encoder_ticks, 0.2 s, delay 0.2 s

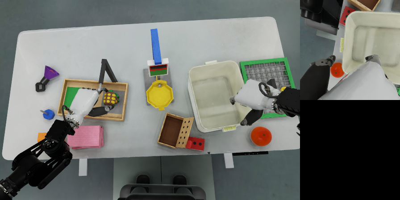R joints 122 -62 -51 105 -91 12 14, 341 -262 132, -18 9 -98, 95 28 -15, 60, tips 41 84 228, 50 164 224, 11 109 168, -6 123 161, -22 138 155. L joints -17 43 -39 -97 108 11 16, 415 198 27, 33 -60 -73, 92 36 11, 52, tips -45 86 231, -54 157 229, -16 105 170, 1 120 164, 17 134 159. Camera 160 -10 869, 29 5 -96, 1 -100 -5
3437,1344,1468,3246,1014,2180,2212,60,41,84,228,50,164,224,11,109,168,-6,123,161,-22,138,155,1854,2534,1602,945,3282,2169,2230,52,-45,86,231,-54,157,229,-16,105,170,1,120,164,17,134,159

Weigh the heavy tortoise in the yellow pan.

3437,1344,1468,3246,1014,2180,2212,60,41,83,228,50,164,224,11,109,168,-6,123,161,-22,138,155,1840,2461,1639,907,3355,2172,2288,39,-45,86,231,-54,157,229,-16,105,170,1,120,164,17,134,159
